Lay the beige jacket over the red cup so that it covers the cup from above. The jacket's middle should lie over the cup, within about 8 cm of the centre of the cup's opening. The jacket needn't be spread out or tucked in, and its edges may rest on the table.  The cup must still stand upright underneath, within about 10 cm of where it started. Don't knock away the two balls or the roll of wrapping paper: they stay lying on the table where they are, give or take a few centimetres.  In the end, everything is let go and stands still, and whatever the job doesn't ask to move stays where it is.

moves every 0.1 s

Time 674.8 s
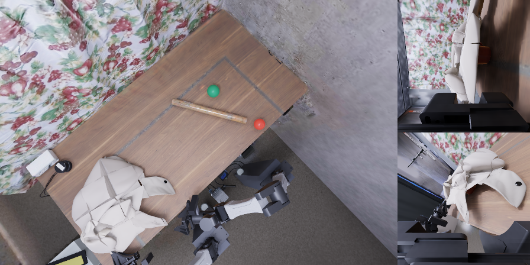C580 R474780190404528495518571568070 L399780159446502584506600501012

R493476500522489496500
R491476499522489496500
R489479499522489496500
R488485500522489496500
R487496501523490495500
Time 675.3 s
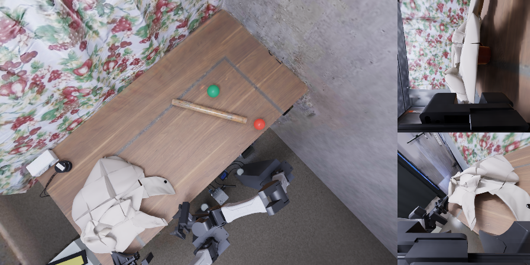C580 R469772189406533491510551585070 L399780159446502584506600501012

R486507501523490493500
R486514501524490491500
R485513502523490491500
R484509502523490492500
R485505503522491493500
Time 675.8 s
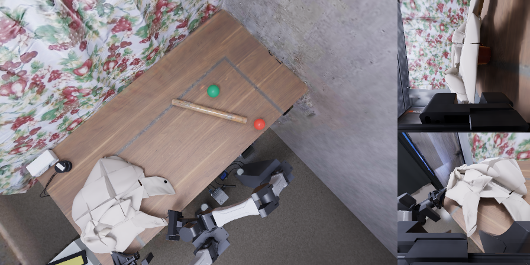C580 R462775187410543489502527596070 L399780159446502584506600501012

R491503503517493495500
R493504504515494495500
R494505503513494495500
R491504502512495496500
R492502502511495497500
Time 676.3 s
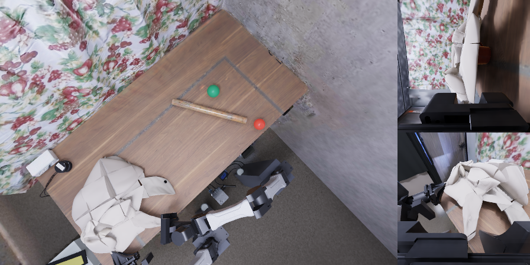C580 R458777187414549491495511599070 L399780159446502584506600501012

R493501502510496497500
R493500502510496497500
R492499502510496497500
R495499502507497498500
R499499503505498499500
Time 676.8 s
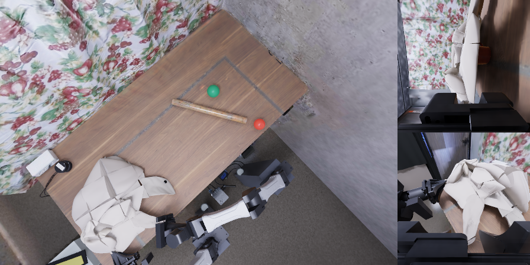C580 R455778187415553491491501600070 L399780159446502584506600501012

R501499503503499499500
R500498502
R499497502
R499496501
R498496501
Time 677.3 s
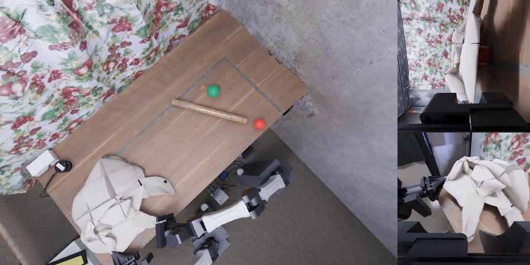C580 R456778187416554492490499599070 L399780159446502584506600501012

R498495501
R498496501
R498497501
hold
hold
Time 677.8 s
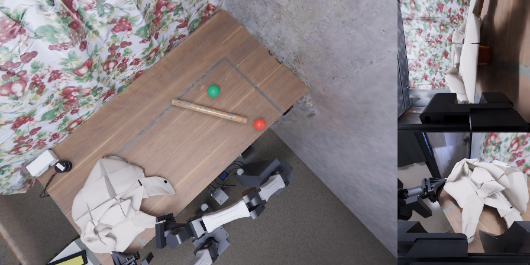C580 R455777188416553492490499599070 L399780159446502584506600501012

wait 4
R497508502
R493514503500500499500
R491521504
R489524504500500498500
R491523501
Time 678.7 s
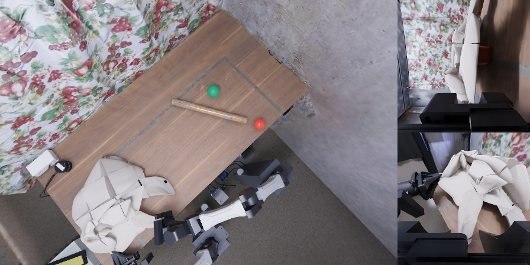C580 R453785190418556494491498600070 L399780159446502584506600501012

R492518498499499500500
R495509496
R494505495498498502500
R494505495498498502500
R494507495
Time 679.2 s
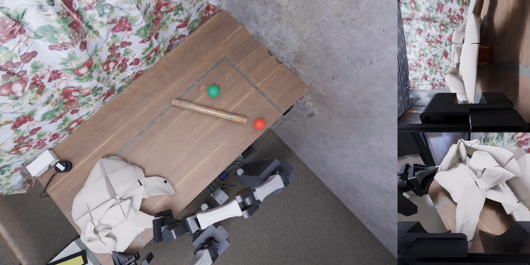C580 R452790190419558494491498600070 L399780159446502584506600501012

R495506496
R495506496
R496507496498499501500
R496510496
R497512496
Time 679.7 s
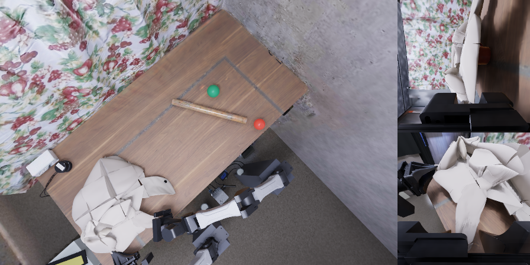C580 R451793190418558494491498600070 L399780159446502584506600501012

R498509496499499500500
R498507496
R499505496
R500505496
R500504496
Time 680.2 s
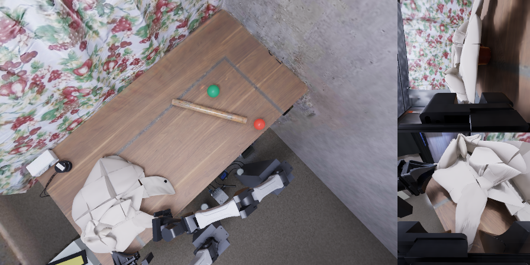C580 R451794190418557494491498600070 L399780159446502584506600501012

R500504496
R500504497499499499460
R500503497499499499460
R501503498499500499460
R502504500500500499460
